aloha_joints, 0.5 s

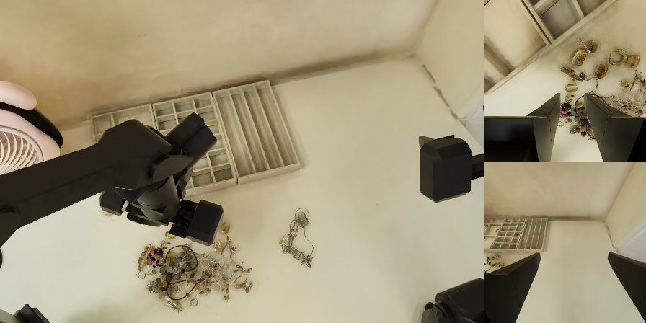R joints -49 40 66 -66 2 2, 191 -268 289, 76 15 -64, 20 -98 0, 86. L joints 6 94 60 -57 0 -21, 194 124 45, -1 2 -100, -39 -92 -2, 29. Camera -60 16 721, 48 -4 -88, -8 -100 0
[0.106, 1.643, 1.044, -0.994, -0.005, -0.361, 0.34, -0.847, 0.700, 1.156, -1.149, 0.042, 0.034, 1.00]

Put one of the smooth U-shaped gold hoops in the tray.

[0.100, 1.684, 0.971, -0.881, -0.006, -0.349, 0.35, -0.847, 0.700, 1.156, -1.149, 0.042, 0.034, 1.00]
